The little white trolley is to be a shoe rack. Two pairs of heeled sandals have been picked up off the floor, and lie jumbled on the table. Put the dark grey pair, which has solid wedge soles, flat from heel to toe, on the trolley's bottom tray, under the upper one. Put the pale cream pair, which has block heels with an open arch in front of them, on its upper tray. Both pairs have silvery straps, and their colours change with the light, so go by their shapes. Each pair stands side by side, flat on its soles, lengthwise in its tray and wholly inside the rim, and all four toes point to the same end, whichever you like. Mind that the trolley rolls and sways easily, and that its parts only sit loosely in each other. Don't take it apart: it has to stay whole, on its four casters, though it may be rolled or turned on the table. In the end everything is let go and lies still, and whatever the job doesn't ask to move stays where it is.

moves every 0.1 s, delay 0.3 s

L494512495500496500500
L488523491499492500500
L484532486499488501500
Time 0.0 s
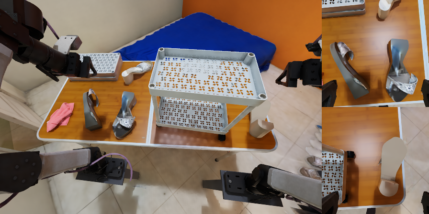C560 R603582315504588548600501490090 L425584337507588547599497490090

L481530487502486501500
L480528488503485501500
L480528490504485501500
L480528492504485502495
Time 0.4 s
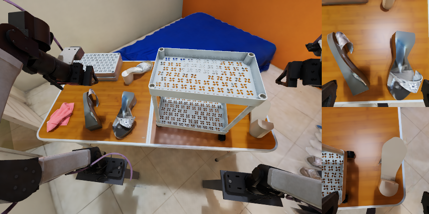C560 R603582315504588548600501490090 L422595332503590543600497497090

L480530492504485502495
L480529492504484502500
L480529492504484502500
L480529492504484502500
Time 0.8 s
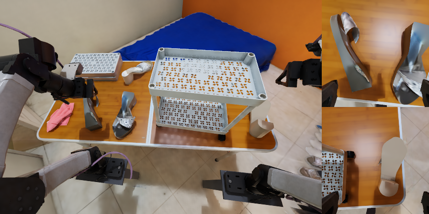C560 R603582315504588548600501490090 L417607327497591542599498511086

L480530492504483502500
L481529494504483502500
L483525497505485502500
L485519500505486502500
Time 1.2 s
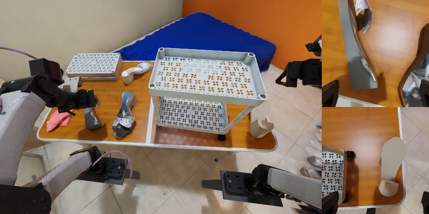C560 R603582315504588548600501490090 L411619322490591541597499526086

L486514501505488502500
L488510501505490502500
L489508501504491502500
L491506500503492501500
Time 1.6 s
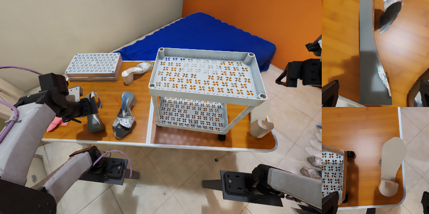C560 R603582315504588548600501490090 L408629320484590540593500537086

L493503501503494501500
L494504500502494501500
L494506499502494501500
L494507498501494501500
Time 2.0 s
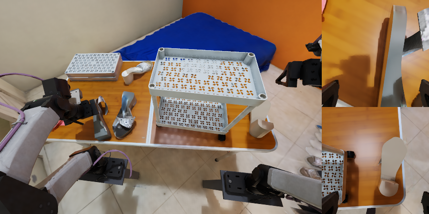C560 R603582315504588548600501490090 L406632320481589541590500543086

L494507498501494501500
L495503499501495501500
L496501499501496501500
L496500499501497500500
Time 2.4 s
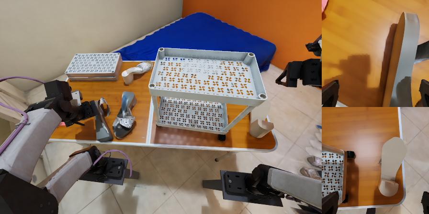C560 R603582315504588548600501490090 L405634320479589541589500546086

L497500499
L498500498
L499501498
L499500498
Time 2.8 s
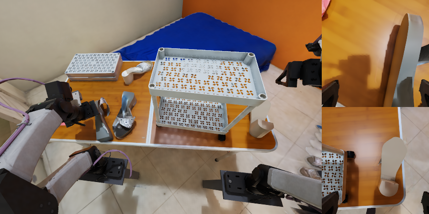C560 R603582315504588548600501490090 L404634320478589541588500548086

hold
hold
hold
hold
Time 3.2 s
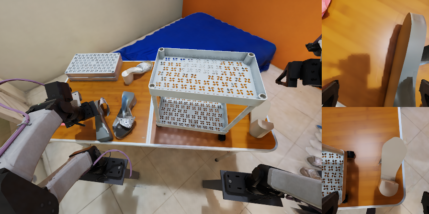C560 R603582315504588548600501490090 L404634319477589541587500549085

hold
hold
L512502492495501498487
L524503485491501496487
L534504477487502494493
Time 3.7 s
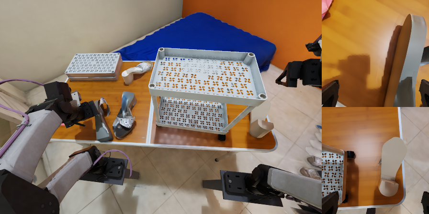C560 R603582315504588548600501490090 L404634319477588541587500549085

L538503474485501493500
L532508475486500494500
L527514478487499495500
L515526485491498497500
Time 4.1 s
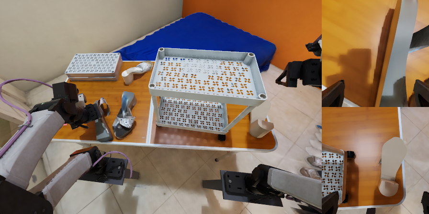C560 R603582315504588548600501490090 L413637314483593532589500546073

L506537491493497499500
L500540496496498500500
L498534505
L498527510
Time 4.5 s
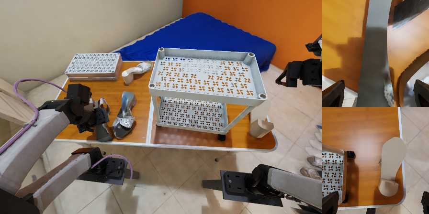C560 R603582315504588548600501490090 L419643309487597522589501546073

L498525512503501501500
L498516510
L498508508
L498501507503501501460
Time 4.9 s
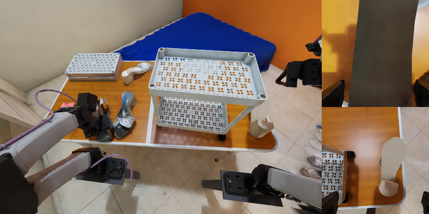C560 R603582315504588548600501490090 L419654308487597520588502547073

L499500503501501500460
L500501500499501500460
L500501499499501500460
L500501499499501500460
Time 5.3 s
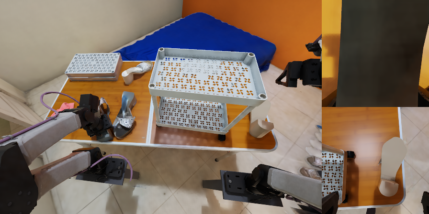C560 R603582315504588548600501490090 L419656310487597523588501547045

L500501499499501500460
L501490499
L501479499
L501463500
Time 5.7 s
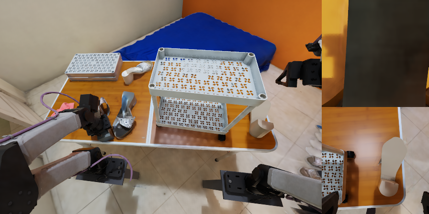C560 R603582315504588548600501490090 L419656310487597522588501547044

L501451502
L500446504
L501448501
L501465496
L501480495
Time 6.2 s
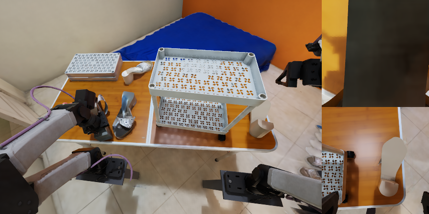C560 R603582315504588548600501490090 L419645311487597523589501547044

L501490495
L501491499
L501490503
L500490505504500500490
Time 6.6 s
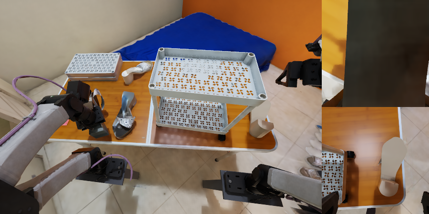C560 R603582315504588548600501490090 L419638310487597519589502546044

L500490506504500500490
L500493505503500500490
L501496503
hold
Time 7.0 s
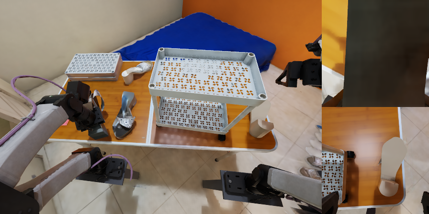C560 R603582315504588548600501490090 L419637309487597520589502546044

hold
hold
hold
R493493503503499505495 L507487504503501495490
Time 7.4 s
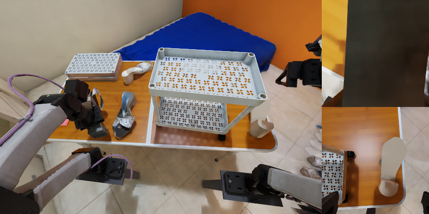C560 R603582315504588548600501490090 L419636310487597521589502546044

R485486505505498510495 L514474507505503490490
R485486505505498510500 L514475507505503490490
R481481506506498513495 L518473507505505489490
R478481505506498515495 L522475504503506487490
R475478505507497518500 L526470505503507485490
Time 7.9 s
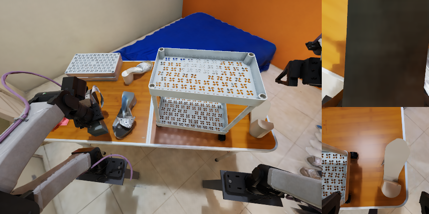C560 R601580317499586551600505493085 L421629313493596527589494545044

R472478505507497519495 L530466509505507484490
R470478505506496519495 L532467509505508483490
R469479505506496519500 L533468508504508483490
R476484504504497515500 L527479505502507486490
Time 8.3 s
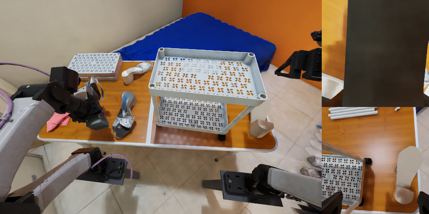C560 R596575319487581557598518496079 L427619316505594533590481540044

R475484503504497515494 L528478506502507486490
R473483504504496515494 L529476507502507485490
R469480506505496516500 L534468510504507484490
R475483505504496513500 L527475508504506486490
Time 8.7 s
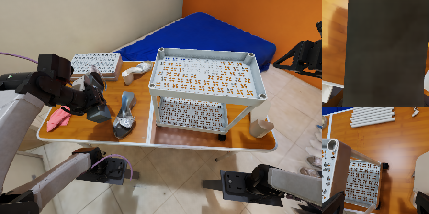C560 R591571320475576560595531500074 L434610318519591537589468533044

R475482506505496514495 L528474507504506486490
R475481507505496514495 L529473507503507485490
R471479508506495516500 L534466510505508483490
R476482506505496512500 L528473509504507485490
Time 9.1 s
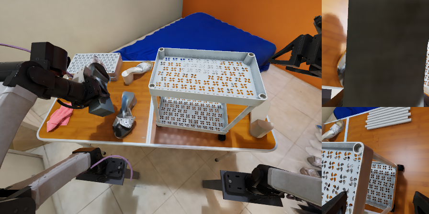C560 R584568321464571561591542504069 L441601321531586540586457527044

R476482507505496513500 L529473507504507485490
R474481507505495514500 L530471508505507484490
R470480507506494515500 L535464509506509482490
R477484505504496512500 L528471508506507485490
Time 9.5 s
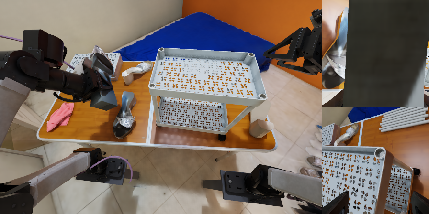C560 R578565323455564562585552508067 L448593323543580541582446521044

R478486505504496512500 L529469509506508485490
R478487504503496512500 L531466510507509484490
R475487504503494513500 L535459511509510482490
R472485504504493514500 L537455510510511481490
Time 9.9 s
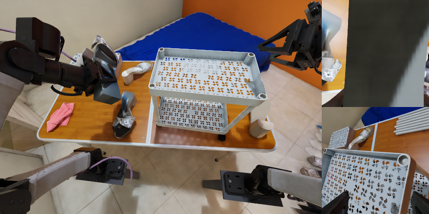C560 R572562325446557563579560514067 L455585324554573541576436515044

R470484504504493515500 L538454509510511480490
R469484505504492516500 L539454509510511480490
R468481504504492516500 L539453508510511480490
R468480504505492516500 L538452506510511480490
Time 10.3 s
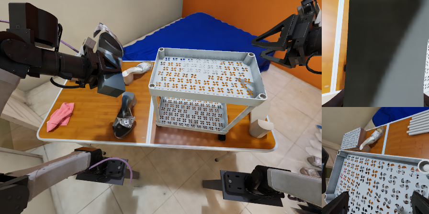C560 R565561328437549560571568518067 L463574326566563541567426505044

R467480504505491516500 L538450506511512480490
R467480504505491517500 L537449505512512480490
R467478504505490517500 L537448504512512480490
R468478504505490517500 L536448503512512481490
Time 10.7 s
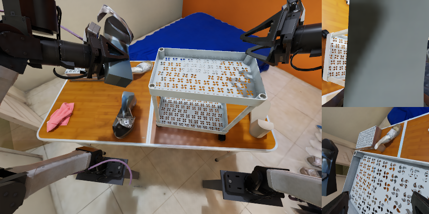C560 R556560330427539556559577523067 L473563327578550539555417496044

R465476504505488518500 L536446502513512481490
R462477505504487519500 L536445502513513480490
R469480504503489516500 L528454501512511484490
R467481505503488516500 L518466501510508488490
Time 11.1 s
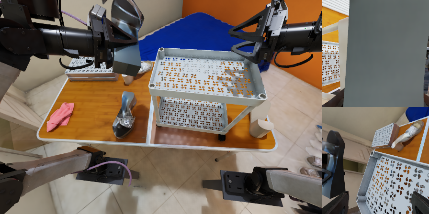C560 R547557332417527550545585529067 L483552328587535534541410487044

R465479505503486517500 L510476500509505492490
R458478505503483519500 L507482499508504494490
R456477504502482520500 L506485499507504495490
R456476502502483520500 L506486499507504496490
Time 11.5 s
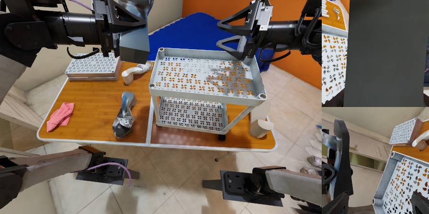C560 R536554334409513540528590534067 L488545328592525531531407482044

R457473499503483520500 L506487498507504496490
R461472496504484519500 L505488499507504497490
R467474495504486517500 L503491500506503497490
R474477494504488514500 L502494501504501498490
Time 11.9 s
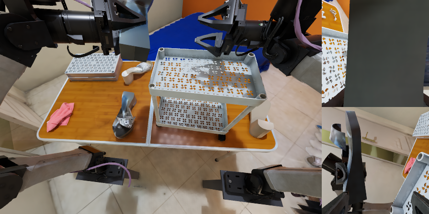C560 R521552338403496524505594534067 L489543328593522530529406480044

R479478493504490512500 L501498502
R483479493504492510500 L500501502
R486479493504493509500 L500503501
R489480493504495508500 L500505501
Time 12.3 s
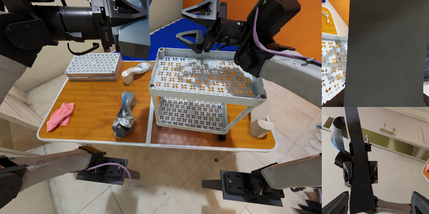C560 R511550338402483511488593534067 L490540328594518529526407474044

R490482495503496507500 L500505501
R491485496503496506500 L500505501
R490486498502496506500 L499504501
R490488498502497506500 L499502501
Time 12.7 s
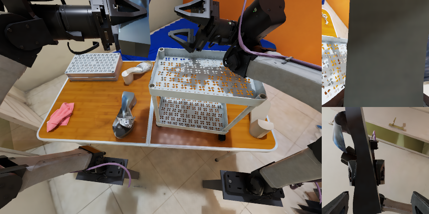C560 R507547337403477504480592534067 L490540328594517529525407473044

R493489498501498505500
R496490498501499504500
R498489500502500503500
R499490501502501503500
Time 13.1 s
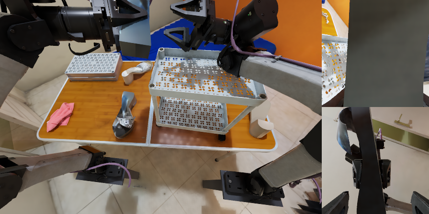C560 R504546337403474500475591533067 L490540328594518529526407474044

R498492501501501503500
R498493501
R498494502
R499495502
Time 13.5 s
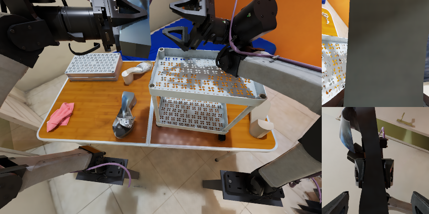C560 R504545336404473499474590534067 L490540328594518529526407474044

R500497502
hold
hold
hold
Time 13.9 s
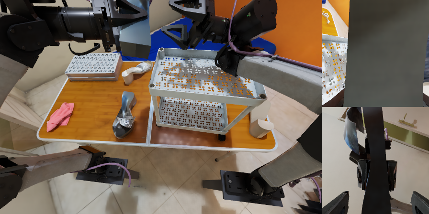C560 R504544336404471500473590535067 L490541328594518529526407475044

hold
hold
R487497500500499499500
R474494499501498498500
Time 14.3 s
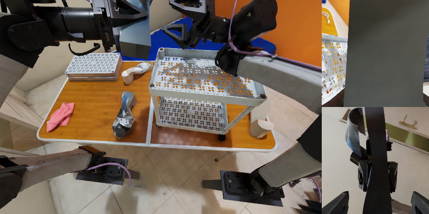C560 R504544337404471500472590535067 L490541328594518529526407475044

R476495499501498498500
R476498501500499497482
R479502505498500497482
R478501507498501497491
R478502504498500497500
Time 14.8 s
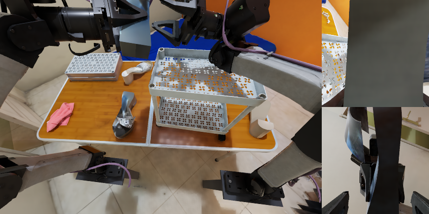C560 R496540335404471496471589536059 L490541328594518529526407475044

R482503504499501497500
R486503504
R489504504
R490503503
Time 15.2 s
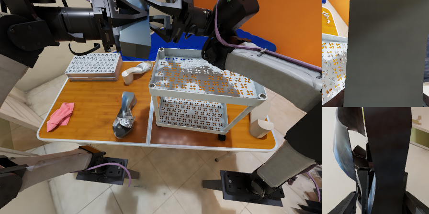C560 R490539335404472495472589535050 L490541328594518529526407475044

R491503503
R491502503
R491502502
R494503502
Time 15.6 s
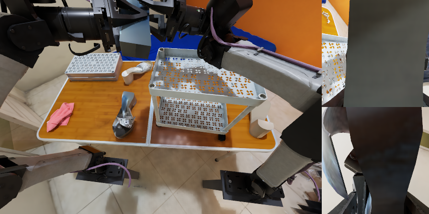C560 R486538335404472496473590535050 L490541328594518529526407475044

R497504502
R499504502
R499504502
R499503502
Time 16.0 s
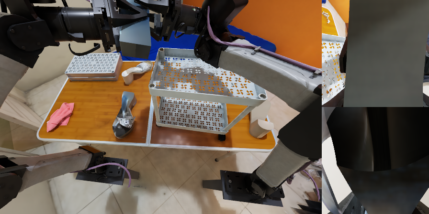C560 R484538335404473496473590534050 L490541328594518529526407475044

R500503502
R500502501
hold
hold
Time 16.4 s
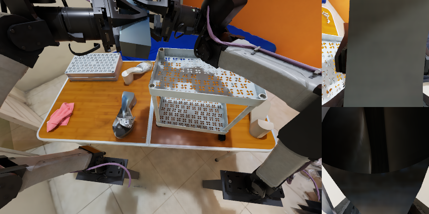C560 R484539336404473497474590534050 L490541328594518529526407475044

hold
R501500500500499500460
R500500500500499500460
R500501500500499500468
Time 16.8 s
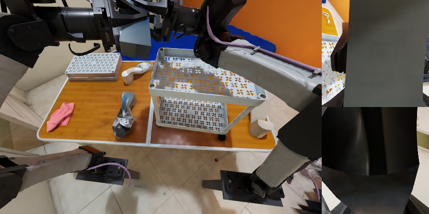C560 R484539336404474497474590535050 L490541328594518529526407475044

R500501500500499500469
R500500500499499500469
R500501500499499500469
R500501499 L501499499501501500540
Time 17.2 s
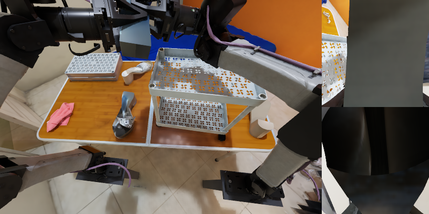C560 R484539336404473497474590535031 L490541328594519529526407475044

L501499499500501500540
L500499499500501500536
R502496498 L500506500498500501505
R504492496 L500511501496500502500
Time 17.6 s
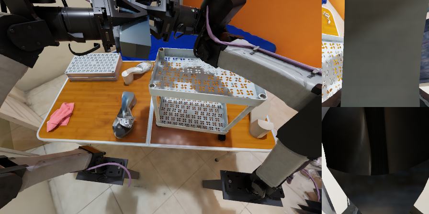C560 R483540336403474496474591534031 L490539328594517529525407473081

R503492496 L500511501496500502500
R503492496 L500511502496500502500
R503492496 L500510502496500502500
R503492496 L490507498497500502500
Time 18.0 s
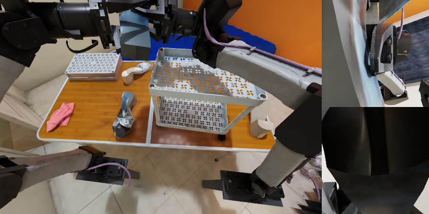C560 R483541337403475496475591532031 L490538328594516529524407471085

R503492496 L479504495497500501500
R503493496 L468499491
R503493497 L463494486
R497499501499505498490 L463492481501502500500
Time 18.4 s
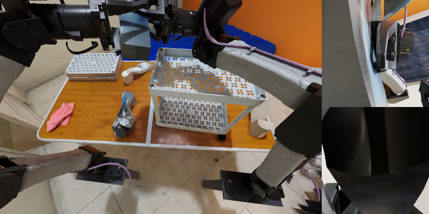C560 R483541337403475496475591532031 L488540328594518529526407474085

R491506507496510495490 L464489479502503501500
R484515515492516491490 L467492478506500503500
R477524520489520487490 L470495478509498506500
R475530524487522485490 L473502480511494509500
